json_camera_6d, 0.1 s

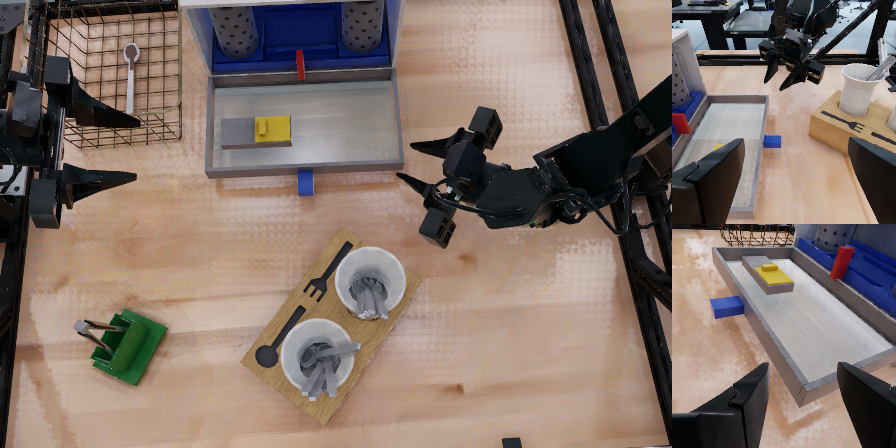R 103 -82 778, -78 -33 53, 44 -89 10, 39. L -228 -84 638, 95 5 30, 6 94 -33, 59. Camera 791, -1 -33 -94
{"right": {"position": [0.103, -0.082, 0.778], "rotation": [-0.439, -0.315, -0.841, 0.444, -0.891, 0.101], "gripper": 0.039}, "left": {"position": [-0.228, -0.084, 0.638], "rotation": [0.299, -0.333, -0.894, 0.060, 0.942, -0.331], "gripper": 0.059}}

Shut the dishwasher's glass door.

{"right": {"position": [0.125, -0.068, 0.810], "rotation": [-0.379, -0.401, -0.834, 0.417, -0.879, 0.233], "gripper": 0.040}, "left": {"position": [-0.228, -0.084, 0.637], "rotation": [0.299, -0.333, -0.894, 0.060, 0.942, -0.331], "gripper": 0.060}}
